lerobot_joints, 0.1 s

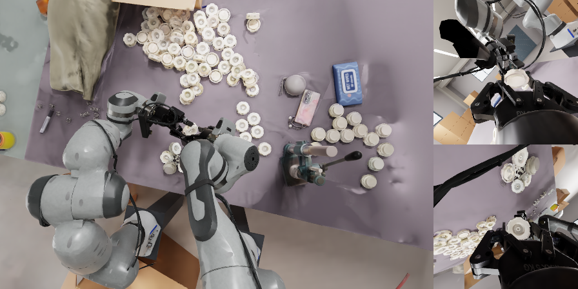R joints 34 3 -10 -135 69 143 -61, 492 60 215, 12 66 -74, -54 67 51, 72. L joints -9 43 21 -108 -82 59 23, 501 65 216, -25 -96 15, -66 5 -75, 63. Camera 469 -99 1025, 0 6 -100, 19 -98 -6
{"right_j1.pos": 34.2, "right_j2.pos": 3.2, "right_j3.pos": -10.2, "right_j4.pos": -134.8, "right_j5.pos": 69.2, "right_j6.pos": 143.2, "right_j7.pos": -61.3, "right_grip.pos": 82, "left_j1.pos": -8.6, "left_j2.pos": 42.9, "left_j3.pos": 21.0, "left_j4.pos": -108.0, "left_j5.pos": -81.7, "left_j6.pos": 58.9, "left_j7.pos": 22.7, "left_grip.pos": 72}

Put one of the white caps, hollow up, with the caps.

{"right_j1.pos": 34.4, "right_j2.pos": 4.0, "right_j3.pos": -10.0, "right_j4.pos": -134.2, "right_j5.pos": 69.5, "right_j6.pos": 143.5, "right_j7.pos": -61.3, "right_grip.pos": 36, "left_j1.pos": -8.5, "left_j2.pos": 42.9, "left_j3.pos": 20.9, "left_j4.pos": -108.0, "left_j5.pos": -81.6, "left_j6.pos": 58.9, "left_j7.pos": 22.7, "left_grip.pos": 26}
